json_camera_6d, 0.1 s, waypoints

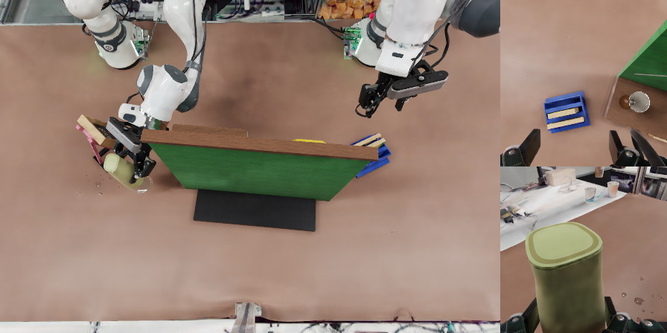R -383 22 910, -53 77 35, -75 -62 23, 68. L 352 -147 790, 13 58 80, -97 23 -1, 75. Camera 1042, -2 -34 -94
{"right": {"position": [-0.383, 0.022, 0.910], "rotation": [-0.394, 0.141, -0.908, -0.752, -0.618, 0.230], "gripper": 0.068}, "left": {"position": [0.352, -0.147, 0.790], "rotation": [0.194, 0.781, -0.593, -0.973, 0.231, -0.013], "gripper": 0.075}}

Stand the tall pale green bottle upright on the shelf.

{"right": {"position": [-0.384, 0.022, 0.908], "rotation": [-0.390, 0.131, -0.911, -0.750, -0.619, 0.232], "gripper": 0.028}, "left": {"position": [0.352, -0.147, 0.789], "rotation": [0.195, 0.786, -0.587, -0.973, 0.230, -0.016], "gripper": 0.075}}
